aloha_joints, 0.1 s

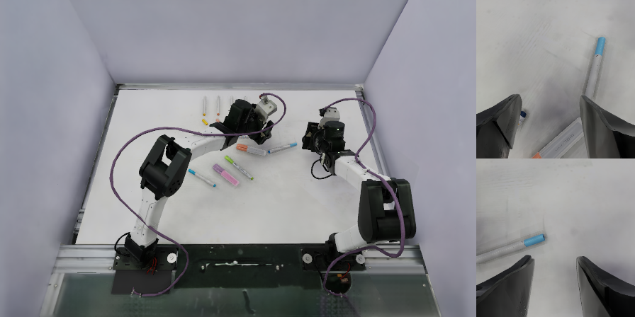R joints 3 87 44 10 -1 7, 412 -266 102, 84 9 -53, 2 -99 -14, 40. L joints -37 126 92 6 16 8, 456 -93 100, 50 -73 -46, -82 -57 1, 62. Camera -164 13 954, 50 -1 -87, 0 -100 1
[-0.651, 2.204, 1.602, 0.097, 0.286, 0.140, 0.67, 0.058, 1.514, 0.775, 0.171, -0.024, 0.119, 0.43]

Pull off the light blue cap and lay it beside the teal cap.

[-0.699, 2.335, 1.784, 0.012, 0.327, 0.165, 0.67, -0.001, 1.418, 0.705, 0.156, -0.113, 0.078, 0.43]
